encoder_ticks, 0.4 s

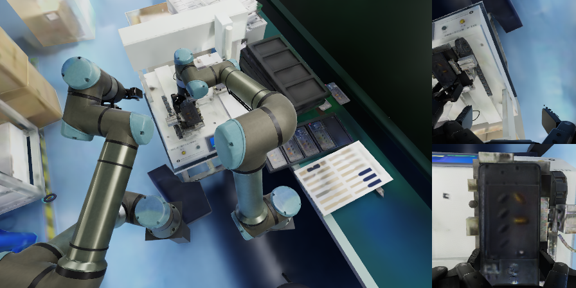R joints 112 -69 92 -115 -86 3, 522 122 166, 1 9 -100, -33 94 8, 75. L joints 73 -127 113 -103 -82 -15, 371 319 427, 47 2 -88, -1 100 1, 88. Camera -192 24 1097, 46 -3 -89, -7 -100 0
3320,1260,3092,735,1068,2085,75,2878,607,3330,874,1119,1883,88

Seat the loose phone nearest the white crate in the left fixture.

3338,1288,3073,752,1026,2103,35,2878,607,3330,874,1119,1883,88
